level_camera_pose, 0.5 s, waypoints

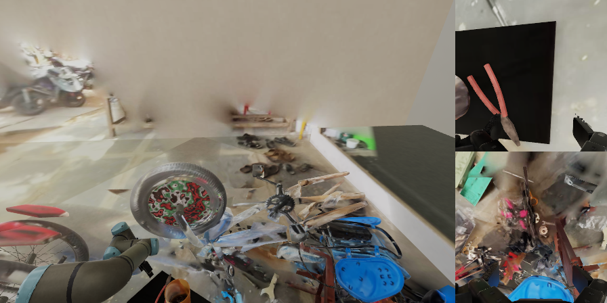R 426 769 298, 24 89 38, -83 -1 55, 88. L -428 1107 740, 31 95 -10, -75 31 59, 85. Camera 1201, 0 46 89, 100 0 0
R607692324524589538417499555088 L393777435531595490425531559085

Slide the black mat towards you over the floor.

L392776433530595490425530559086
